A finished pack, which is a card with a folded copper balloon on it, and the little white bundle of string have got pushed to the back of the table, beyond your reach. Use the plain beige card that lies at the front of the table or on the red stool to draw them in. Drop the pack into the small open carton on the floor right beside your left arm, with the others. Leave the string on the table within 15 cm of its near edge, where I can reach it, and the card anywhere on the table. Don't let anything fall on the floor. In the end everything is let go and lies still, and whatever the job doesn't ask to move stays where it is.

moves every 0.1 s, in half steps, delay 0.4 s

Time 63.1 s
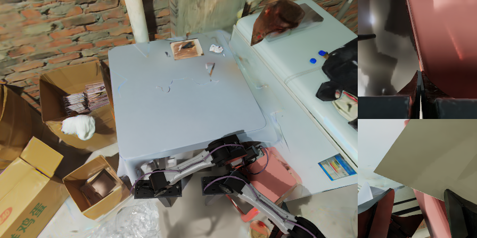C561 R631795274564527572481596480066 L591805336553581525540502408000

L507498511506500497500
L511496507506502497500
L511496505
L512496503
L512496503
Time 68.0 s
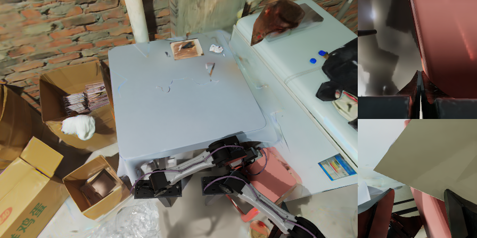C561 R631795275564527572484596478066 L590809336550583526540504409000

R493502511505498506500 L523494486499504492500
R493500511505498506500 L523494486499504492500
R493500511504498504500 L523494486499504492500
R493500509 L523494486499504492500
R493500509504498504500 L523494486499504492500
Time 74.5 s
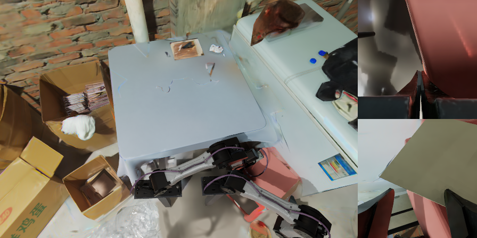C561 R644795282566532568481595474066 L592809335551582526540504409000

R484498524512492499500 L510494499
R484496524512492499500 L510494499
R484496524512492499500 L510494499
R484498524512492499500 L510494499
R484498524512492499500 L510494499
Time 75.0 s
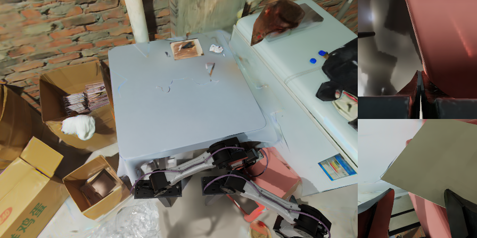C561 R644795282566532568480595475066 L592809335551582526540504409000

R484498524512492499500 L510494499
R486496524512492499500 L510494499
R486496524512492499500 L510494499
R486498524512492499500 L510494499
R489496525512492499500 L510494499
R491496529512492499500 L510494499
R495496531512492499500 L510494499
R497496532512492497500 L510494499
R497496532512492497500 L510494499
R497498532512492499500 L510494499
R497498530512492499500 L510494499
R497498530512492499500 L510494499
R495498529512490497500 L510494499
R493498527512490497500 L510494499
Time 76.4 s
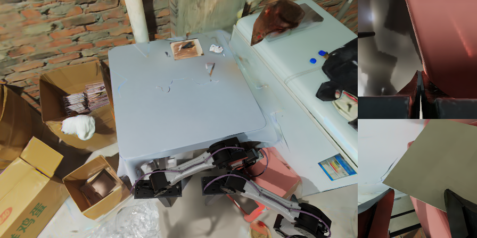C561 R646795284567532568480595475066 L592809335551582526540504409000

R490498525512490497500 L510494499
R490498525512490497500 L510494499
R490498525512490497500 L510494499
R490498525512490497500 L510494499
R490498525512490497500 L510494497
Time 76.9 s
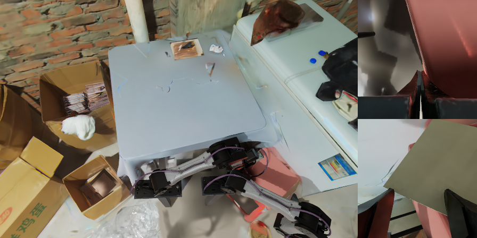C561 R647795284567532567479595476066 L592809335551582526540504409000

R490498525510490497500 L510494499
R490498525510490497500 L510494499
R490498525510490497500 L510494499
R490498525510490495500 L510494499
R490498525510490497500 L510494499
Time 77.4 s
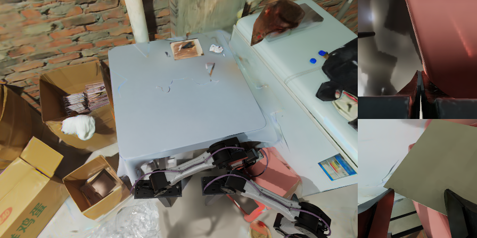C561 R647795284567532567479595476066 L592809335551582526540504409000

R490498525510490497500 L510494499
R490496525510490497505 L510494499
R490494523510490497505 L510494499
R490492523510490497510 L510494499
R488492521510490497507 L510494499
R488490521510490497510 L510494499
R488490519510490499506 L510494499
R488490519510490499507 L510494499
R488490517510492499500 L510494499
R486490520506490497500 L510494499
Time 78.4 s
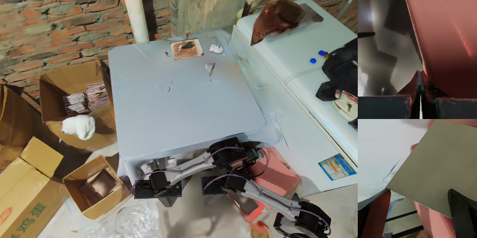C561 R647794285567530568480595477077 L592809335551582526540504409000

R484492520501488494500 L510494499
R482492522497486488500 L510494499
R480492524492486485500 L510494499
R478492524490484481500 L510494499
R478492524488484479500 L510494499
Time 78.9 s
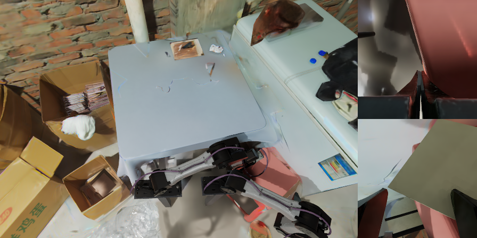C561 R647793285567530568481595477084 L592809335551582526540504409000

R477492527487482475500 L510494497
R475492527485482475500 L510494499
R475492527485482473500 L510494499
R475494527483482474500 L510494499
R473494527483480474500 L510494499
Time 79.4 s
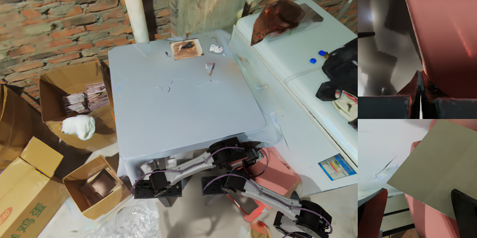C561 R647793286566530568491594468084 L592809335551582526540504409000

R473494527483480474500 L510494499
R473496527481480476500 L510494499
R475496527481480476500 L510494499
R475498527480482480500 L510494499
R475498527480482482500 L510494499
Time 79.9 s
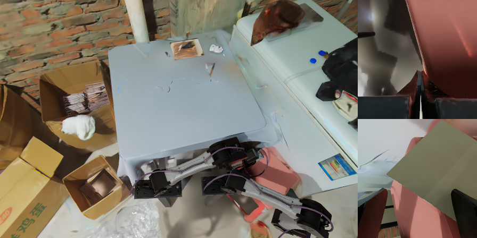C561 R645793288566530568507588454084 L592809335551582526540504409000

R476500525480482484500 L510494499
R476500525482482486500 L510494499
R476500525483484488500 L510494499
R478500522485484489500 L510494499
R478500520487484491500 L510494499
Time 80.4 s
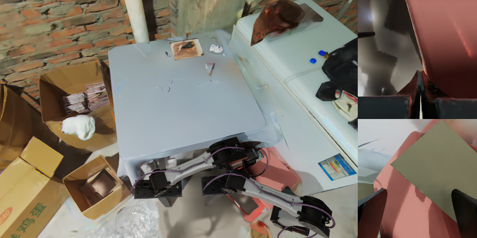C561 R643793290566534568522577440085 L592809335551582526540504409000

R478498520491486493500 L510494499
R480498518498488496500 L510494499
R482496516502490500500 L510494499
R484494516506492501500 L510494499
R484494516508494503500 L510494499
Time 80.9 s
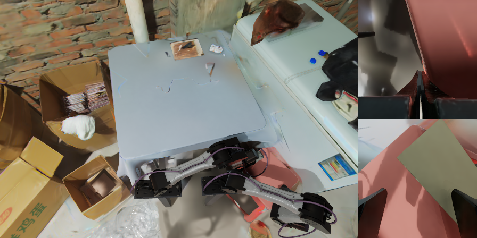C561 R642794291564538566533564431085 L592809335551582526540504409000

R483494514508494503500 L510494499
R483494514508494503500 L510494499
R484494516508494503500 L510494499
R484494516508494503500 L510494499
R483494514508494503500 L510494499
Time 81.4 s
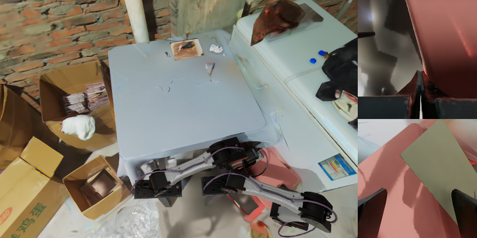C561 R642794291564539566536561429085 L592809335551582526540504409000

R483494514508494503500 L510494499
R484494516508494503500 L510494499
R484494516508494503500 L510494499
R483494514508494503500 L510494499
R485496514507494505495 L510494499
R487498513503496508495 L510494499
R489498513501496510491 L510494499
R489498513499496512494 L510494499
R489500513499496514491 L510494499
R489500513498496516493 L510494499
R489500513498496518491 L510494499
R487500513498496518494 L510494499
R487500511498496518491 L510494499
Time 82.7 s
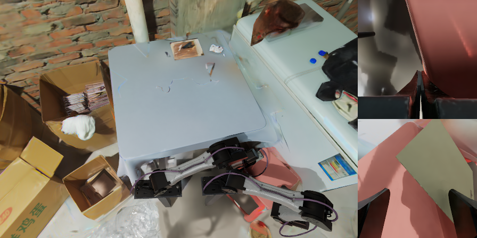C561 R643795291564544563534558426077 L592809335551582526540504409000

R487500511498496518493 L510494497
R487500511498496518490 L510494499
R487500511500496520493 L510494499
R487500509502498518491 L510494499
R487498509504498518494 L510494499
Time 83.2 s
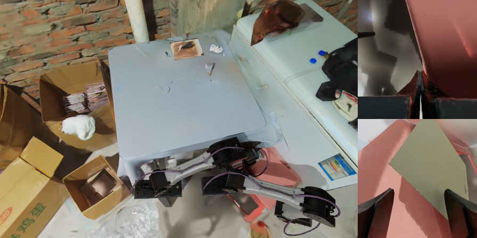C561 R644796290561553559529554421065 L592809335551582526540504409000

R485498508503494512486 L510494499
R485496508503490508489 L510494499
R483492508500488502484 L510494497
R481486510500484498489 L510494499
R481482510498482496485 L510494499
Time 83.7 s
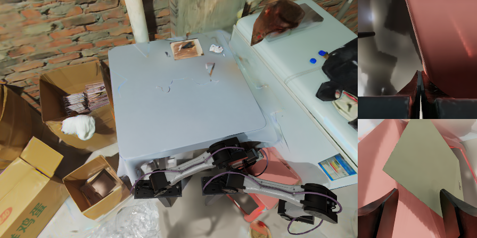C561 R644797290559560553525549417053 L592809335551582526540504409000

R481478512497480492490 L510494499
R481478510495480490486 L510494499
R483480512493478489490 L510494499
R483480512491478487486 L510494499
R485480514490476485490 L510494499
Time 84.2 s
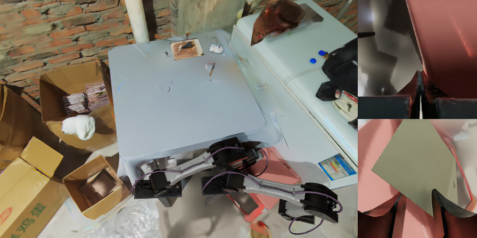C561 R644798288559563551530541414031 L592809335551582526540504409000

R487480511488476483488 L510494499
R487480513488476483491 L510494499
R489480511488474481491 L510494499
R493480511488476481493 L510494497
R493482511486476481490 L510494499
